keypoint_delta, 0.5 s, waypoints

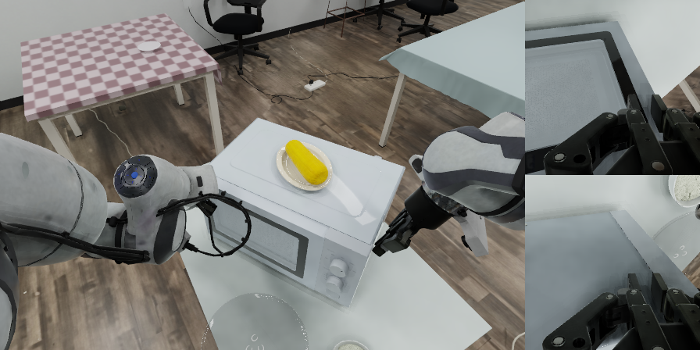R 238 599 378, -45 89 -5, -49 -29 -82, 19. L -174 622 539, 9 82 56, -84 -24 49, 18. Camera 826, -2 70 71, 100 3 0

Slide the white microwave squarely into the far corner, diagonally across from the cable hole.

R497498501500500505495497498 L501497501504498502496496507
